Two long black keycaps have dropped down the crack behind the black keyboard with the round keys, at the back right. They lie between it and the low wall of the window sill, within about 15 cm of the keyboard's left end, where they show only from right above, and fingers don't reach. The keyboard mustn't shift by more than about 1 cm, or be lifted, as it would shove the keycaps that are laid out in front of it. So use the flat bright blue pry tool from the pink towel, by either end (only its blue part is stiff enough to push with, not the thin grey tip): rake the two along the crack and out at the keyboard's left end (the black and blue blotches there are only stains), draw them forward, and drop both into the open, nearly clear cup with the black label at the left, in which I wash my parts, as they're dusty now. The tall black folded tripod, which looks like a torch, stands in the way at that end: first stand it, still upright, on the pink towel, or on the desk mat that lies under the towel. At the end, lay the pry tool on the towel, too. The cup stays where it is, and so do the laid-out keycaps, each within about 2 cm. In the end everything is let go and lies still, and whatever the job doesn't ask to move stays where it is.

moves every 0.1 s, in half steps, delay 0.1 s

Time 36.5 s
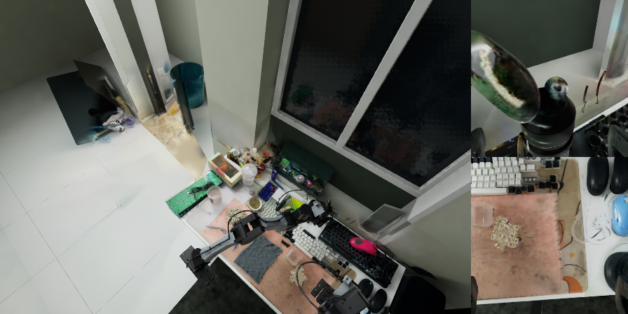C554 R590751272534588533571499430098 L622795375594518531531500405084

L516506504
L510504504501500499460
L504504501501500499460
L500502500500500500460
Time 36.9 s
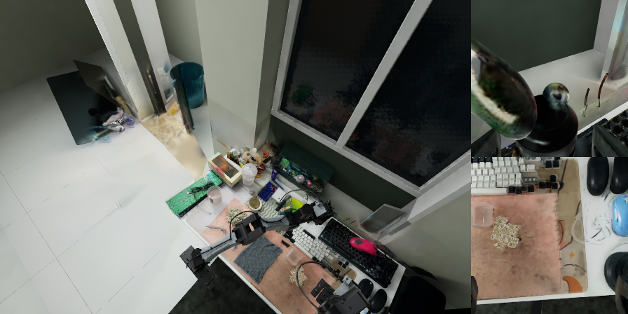C554 R590751272534588533571499430098 L624796375594518531531500405053

L500498500501500499460
L499498501500500497466
L499498501501500499466
L499498501501500499466
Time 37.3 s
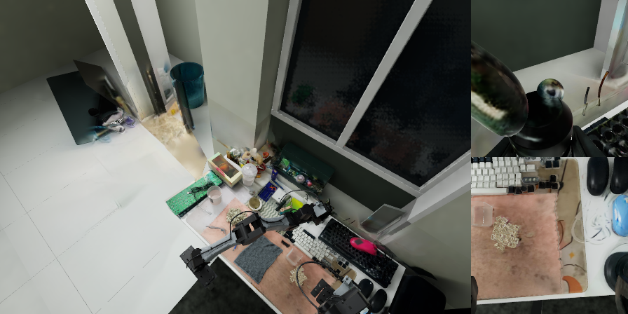C554 R590751272534588533571499430098 L624796375593518531531500405035

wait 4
L497470500501500496490
L493442499503500494490
L486404497503500492490
L480366494504500487490
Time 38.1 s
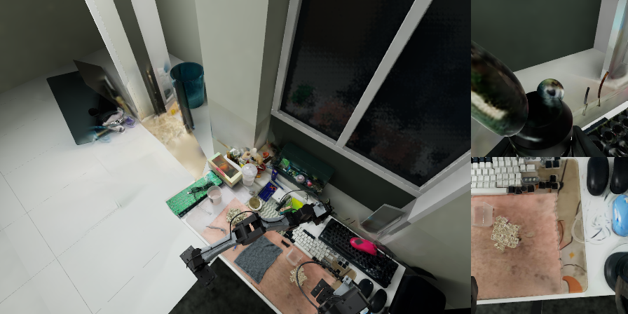C554 R590751272534588533571499430098 L624796375593518531531500405035

L467328490504500484490
L473334493507500482490
L479358496506500483490
L470362493506500486490
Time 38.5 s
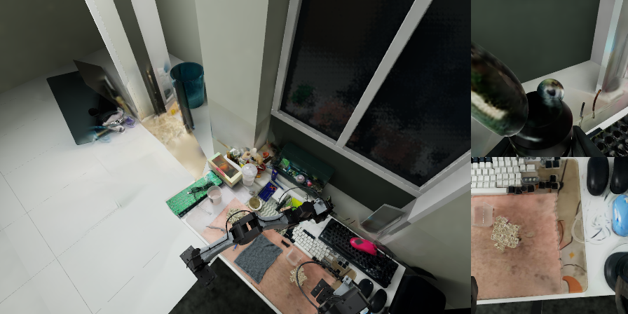C554 R590751272534588533571499430098 L622782374594514531531500405035

L455362489503500492490
L441336483503500489490
L451340487506500483490
L445348476506498483490
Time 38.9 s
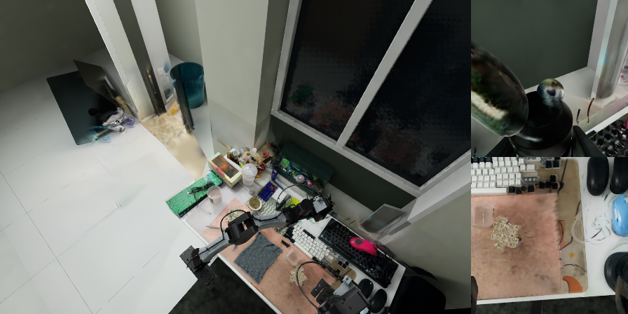C554 R590751272534588533571499430098 L617771372594515531531500405035

L435380466503498489490
L425414451500496494490
L419424439500496494490
L439428453501498493490
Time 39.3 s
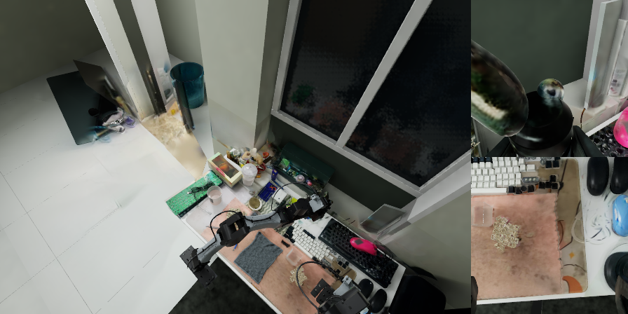C554 R590751272534588533571499430098 L608765366593516532532500405035

L441434455503496492490
L432446455501494493490
L434454456500494494490
L436448445500494492490
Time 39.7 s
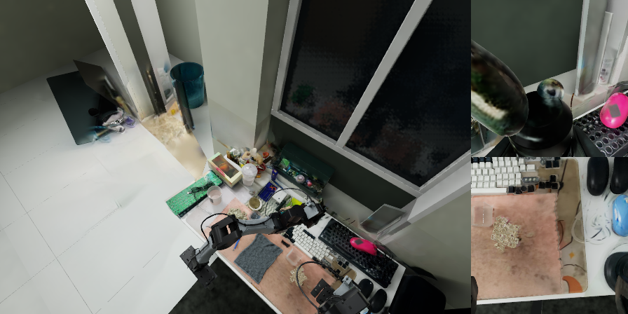C554 R590751272534588533571499430098 L601765358593519533533500406035

L435444441501494490490
L432448438500494492490
L432450435500492492490
L431454439500492492490
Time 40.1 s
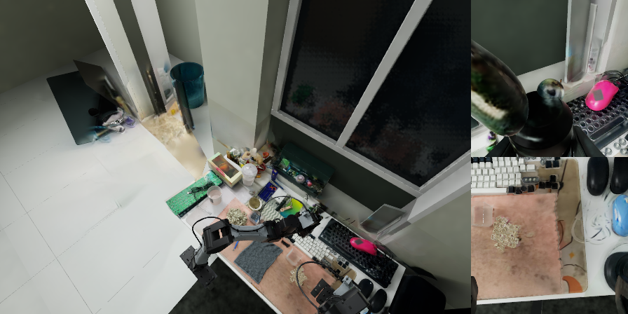C554 R590751272534588533571499430098 L593765347592520533534501406035

L429460438500490492490
L445458462499492490490
L443460463499490490490
L436466459499490490490
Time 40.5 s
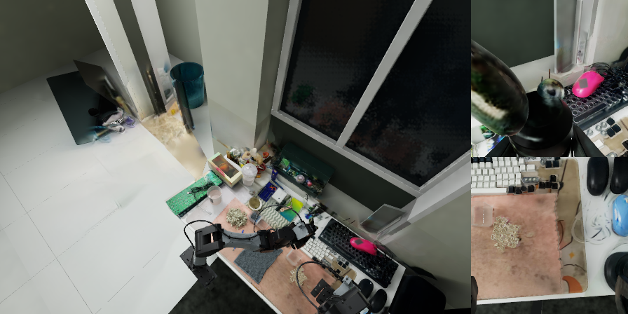C554 R590751272534588533571499430098 L586765338591521535536501407035

L426472446500490492490
L443466460500492489490
L442466467500492489490
L435472466499490490490
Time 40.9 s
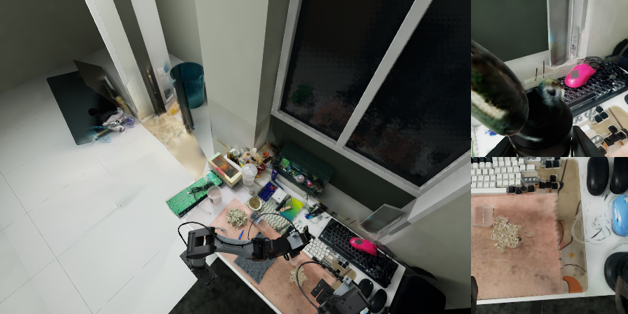C554 R590751272534588533571499430098 L578766328591521536537501407035

L424478452499490493490
L441474466499492490490
L442476467499490490490
L439484465499488493490
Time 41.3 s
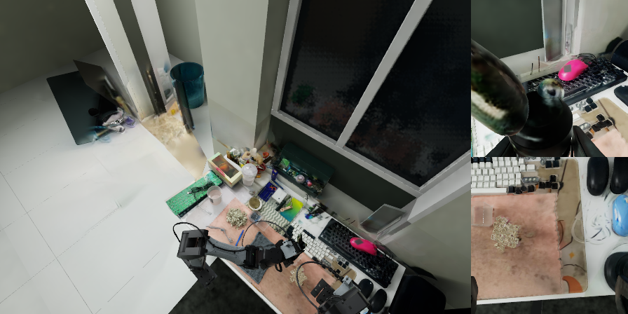C554 R590751272534588533571499430098 L570767320590520538538501408035

L432484449499490493490
L446478469497490492490
L446486472497488494490
L443496466499488496490
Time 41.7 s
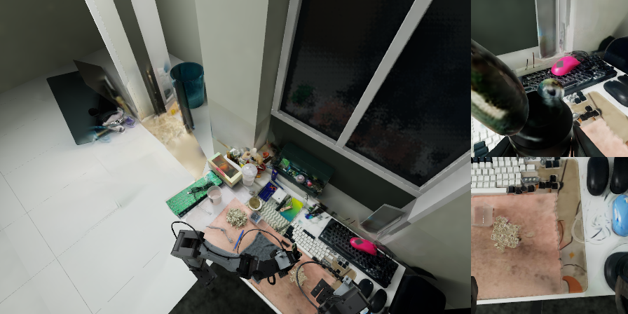C554 R590751272534588533571499430098 L564766310590519539539501408035

L435504449497490497490
L449496472496488496490
L451510484497486494490
L451526487497486492490
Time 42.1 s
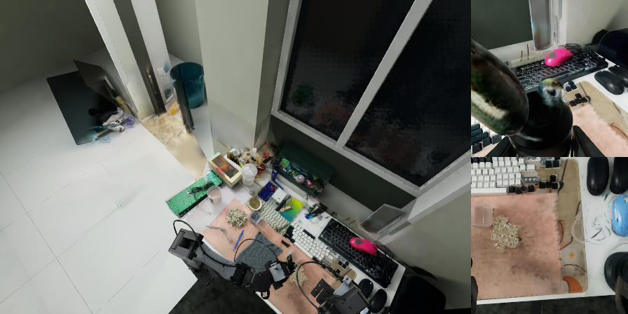C554 R590751272534588533571499430098 L558770300590520539540501408035

L446544477499488493490
L462562490499490496490
L475576506500490500490
L482580516503492503490
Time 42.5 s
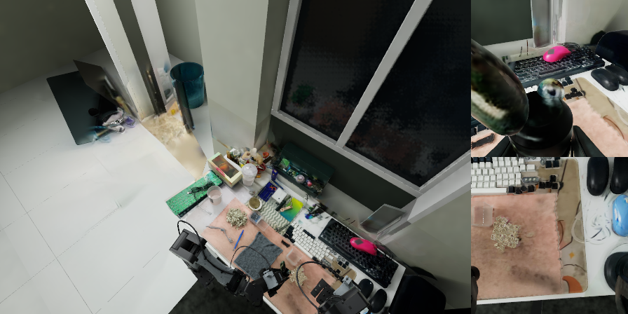C554 R590751272534588533571499430098 L553778296590517541542498409035

L483562514503494503490
L487548510
L489540508
L489536508
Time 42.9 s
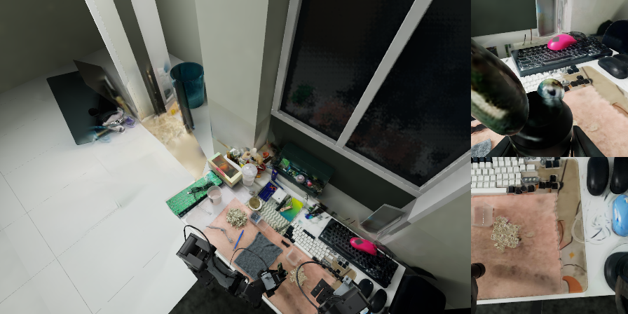C554 R590751272534588533571499430098 L552787296589517542543499410035

L489532508
L489524508
L489522508
L489520508
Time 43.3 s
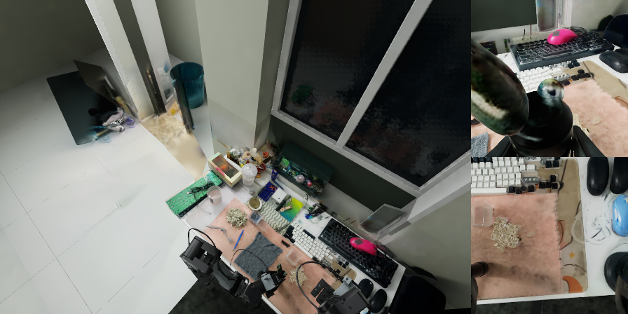C554 R590751272534588533571499430098 L552792296589517542543499410035

L489522508
L489520508
L489516508
L489510508
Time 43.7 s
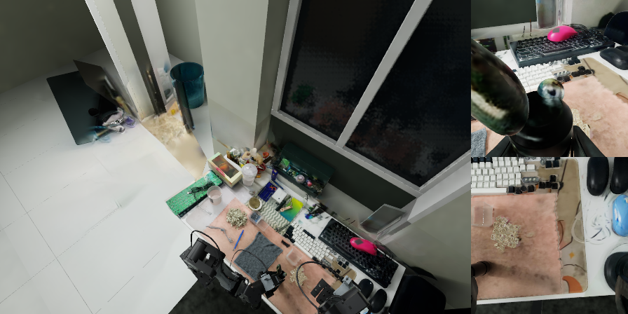C554 R590751272534588533571499430098 L552795296589517542543500410035

L489504508
L489506508
L489504508
L489506508
L489504508
L489504508
L489504508
L489504508
L489504508
L489504508
